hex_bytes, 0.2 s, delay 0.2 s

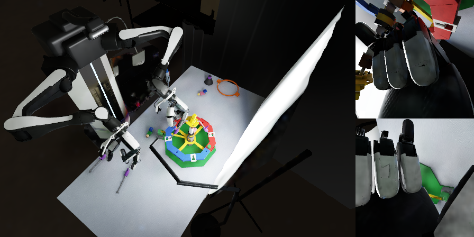R -257 834 293, -31 89 -35, -94 -22 27, 91, tips 35 126 70, 36 8 77, 23 74 8, 39 72 -5, 53 72 -17. L -13 854 506, 10 6 -99, 86 50 12, 26, tips 30 -99 71, 31 -47 73, 20 -74 9, 32 -73 -5, 47 -73 -20. Camera 1024, 0 84 54, 100 0 0

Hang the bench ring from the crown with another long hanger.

86486C92481179D86A000800800800800800800800800800800800800800800800800800800800800800A91800800800800800800800800800800800800800800800
